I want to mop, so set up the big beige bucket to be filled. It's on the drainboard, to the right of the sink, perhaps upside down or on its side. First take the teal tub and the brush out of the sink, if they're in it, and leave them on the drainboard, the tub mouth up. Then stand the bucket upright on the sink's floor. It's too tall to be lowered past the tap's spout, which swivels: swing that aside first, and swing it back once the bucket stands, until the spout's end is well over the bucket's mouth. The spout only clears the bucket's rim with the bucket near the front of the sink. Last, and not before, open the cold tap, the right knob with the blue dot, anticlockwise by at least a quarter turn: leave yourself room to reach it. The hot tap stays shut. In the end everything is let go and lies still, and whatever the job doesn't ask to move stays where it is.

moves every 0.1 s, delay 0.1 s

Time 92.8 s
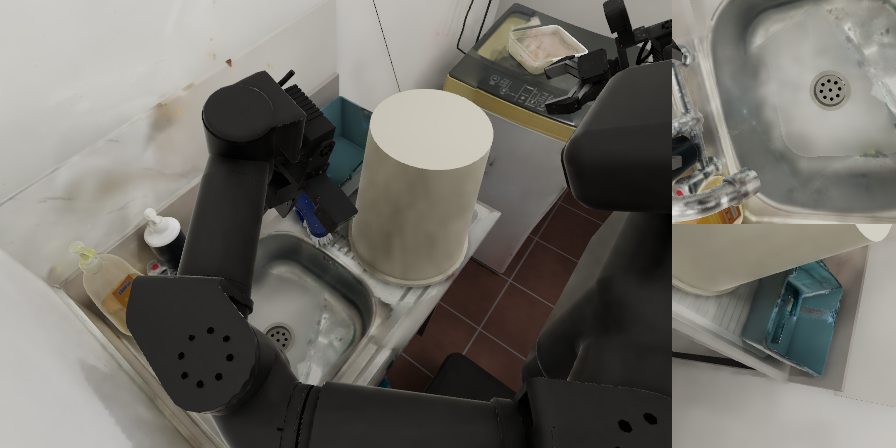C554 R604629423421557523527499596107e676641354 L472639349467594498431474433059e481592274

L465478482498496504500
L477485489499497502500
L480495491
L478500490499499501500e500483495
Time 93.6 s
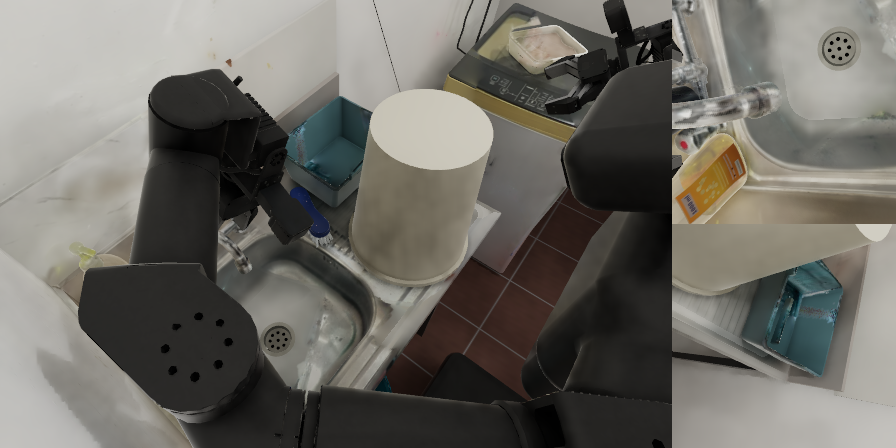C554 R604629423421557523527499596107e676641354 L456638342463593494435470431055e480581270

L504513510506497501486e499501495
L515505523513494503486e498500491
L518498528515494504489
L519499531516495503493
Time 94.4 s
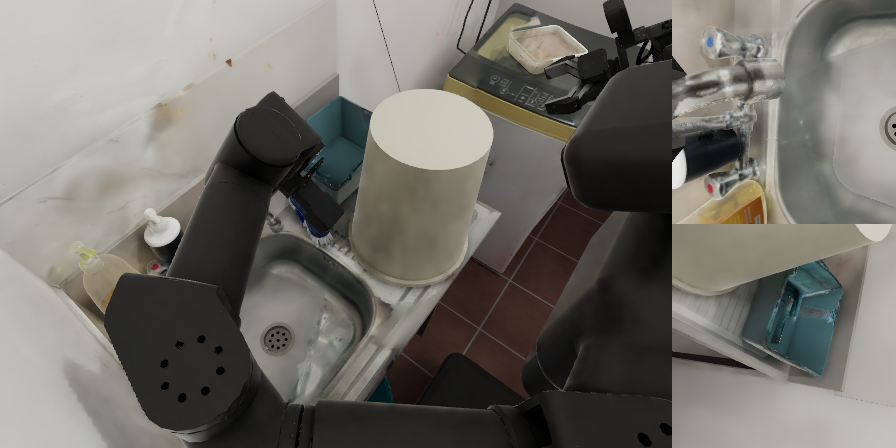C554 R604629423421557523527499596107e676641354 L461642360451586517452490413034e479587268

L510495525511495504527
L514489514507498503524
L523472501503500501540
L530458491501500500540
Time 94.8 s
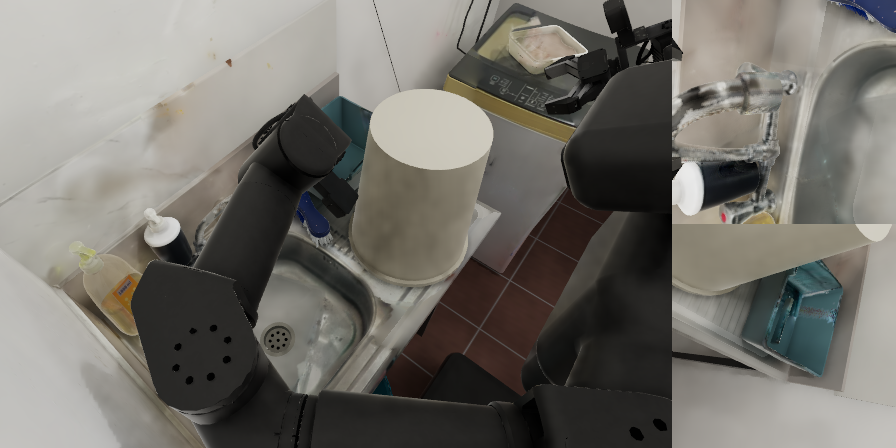C554 R604629423421557523527499596107e676641354 L466639367445580524458499409064e480590271

L518468495502500501537
L505487501502501501520
L499499500500500500508
hold
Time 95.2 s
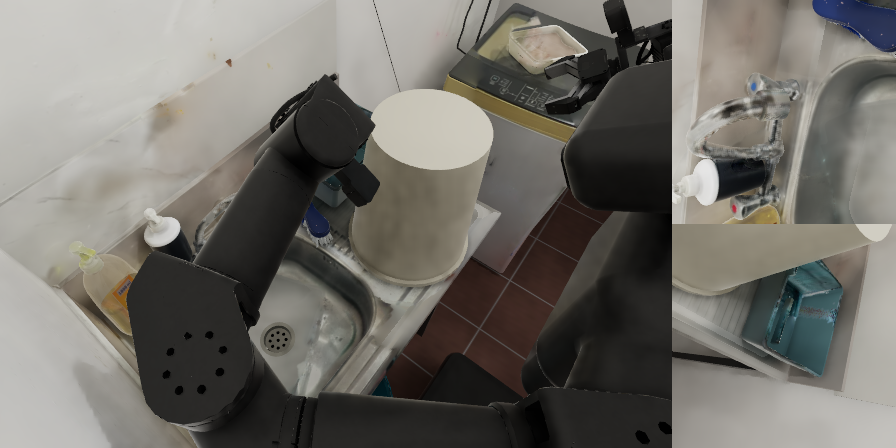C554 R604629423421557523527499596107e676641354 L472629366445580525458500409106e480587270

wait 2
L502500501501500499500e500501500
L510501504503499495500e500505501
L521502508506497490500e501510502
L532503512509496485500e501516504
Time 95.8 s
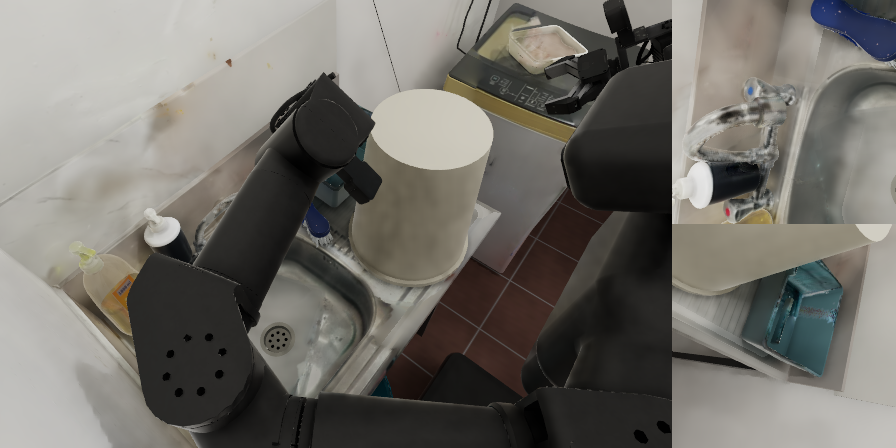C554 R604629423421557523527499596107e676641354 L475629367450582527461507408107e480590270

L540503513511495481500e502521504
L544502512512493478500e503525504
L546501511512491474500e504528503
L547499508511490471500e506531503
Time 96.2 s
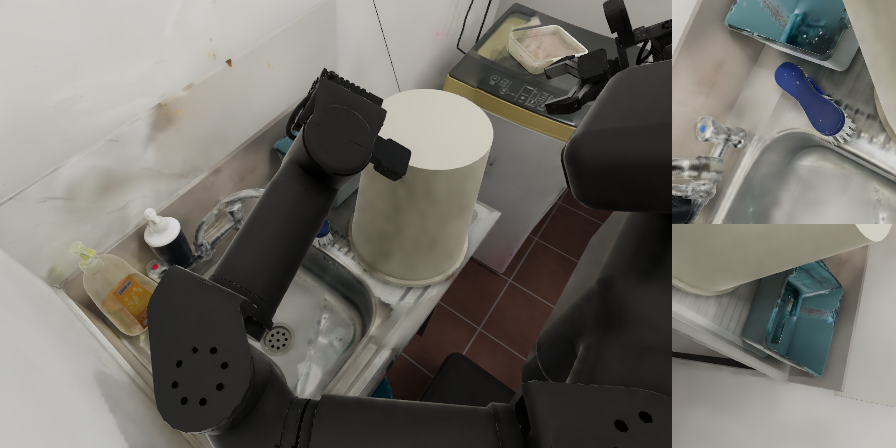C554 R604629423421557523527499596107e676641354 L492629372473589538478532408107e481598271

L544496504510489470500e507533501
L540495501509487469500e509534500
L535494497507486469500e510534498
L531495494505486469500e511533497
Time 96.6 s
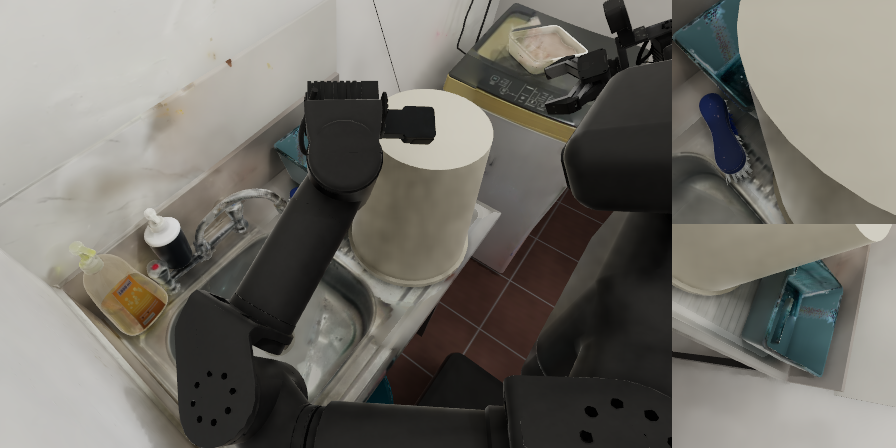C554 R604629423421557523527499596107e676641354 L505627373500589546509546412107e484609271

L526496491504487470500e512531495
L520497489502487473500e512529494
L516498488501488476500e512526495
L514499489500490479500e511523495
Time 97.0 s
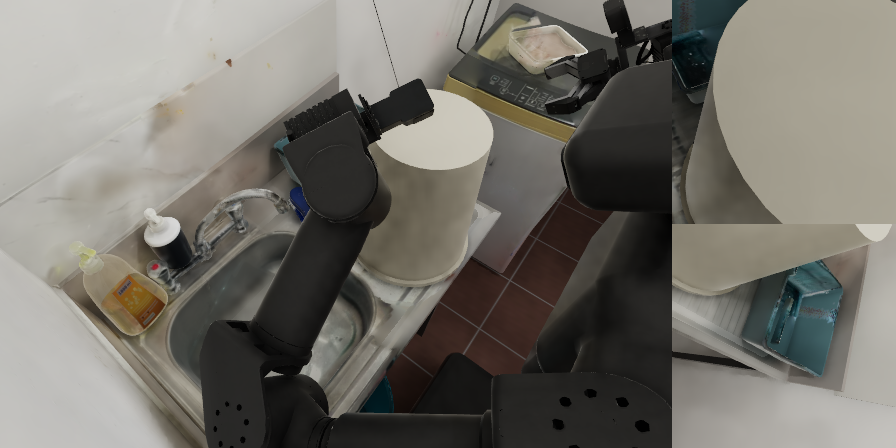C554 R604629423421557523527499596107e676641354 L515625370525581553544539419107e488620270

L510500490499491482500e510519495
L507500492500494487500e508514496
L504500495500497493500e505509497
L502501498500499497500e502504499
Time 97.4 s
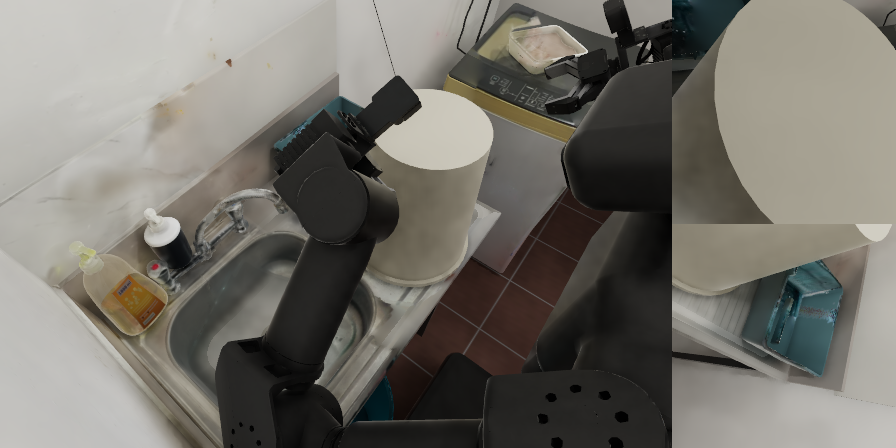C554 R604629423421557523527499596107e676641354 L518625366537575555560527424107e491627268

hold
hold
hold
hold
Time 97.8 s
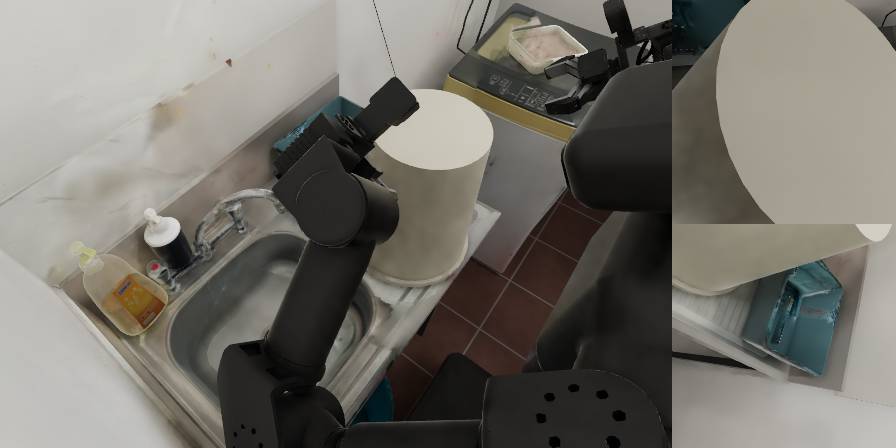C554 R604629423421557523527499596107e676641354 L518625366538574556561526425107e492627268

R497500499500498500500e500500501
R488502496499494502500e500499504
R477503492498487504500e499499508
R467504488497481506500e498498513
R460503482496477508500e498497517
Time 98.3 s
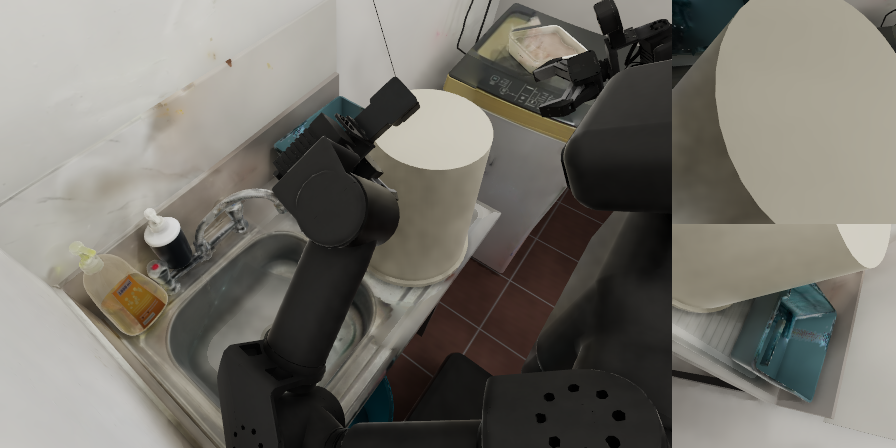C554 R597630420417554511513501599107e676641356 L518625366538574556560526425107e492628268

R457502477495475510500e497496520
R457500474493474512500e497496521
R460497472492474514500e496495522
R464494473491476516500e496494522
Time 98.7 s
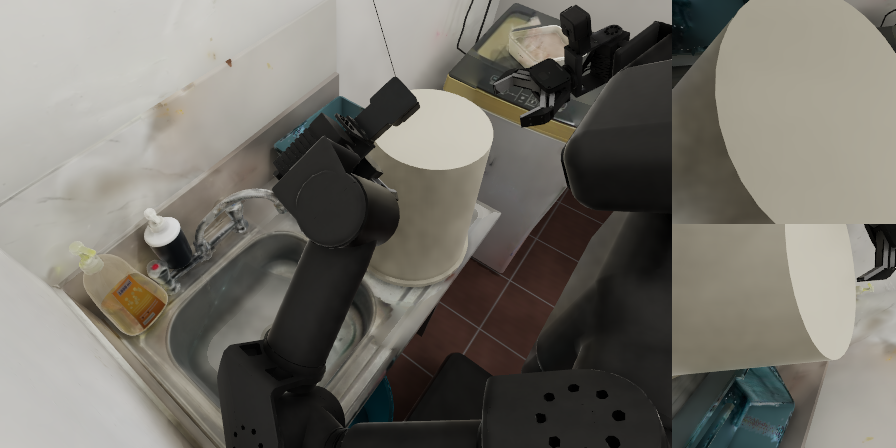C554 R580629409412539474475508597107e675639364 L518625366538574556560526425107e492628268

R470493476490479517500e496493521
R476492481489482517500e496493521
R481492488488486517500e496493520
R486493495488490515500e496493518
